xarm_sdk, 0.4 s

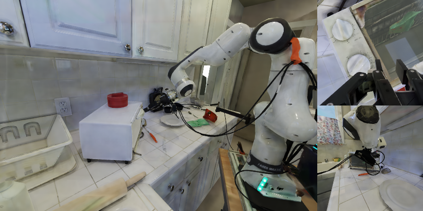R 640 -71 167, 76 43 -49, -21 87 44, 29. Camera 326 628 448, 30 -90 -30, -94 -33 6
arm.set_servo_cartesian([640.5, -70.7, 167.0, 138.4, 49.0, 159.9])
arm.set_gripper_position(277)

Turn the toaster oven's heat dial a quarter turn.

arm.set_servo_cartesian([630.9, -94.2, 153.5, 115.5, 40.3, 132.8])
arm.set_gripper_position(329)
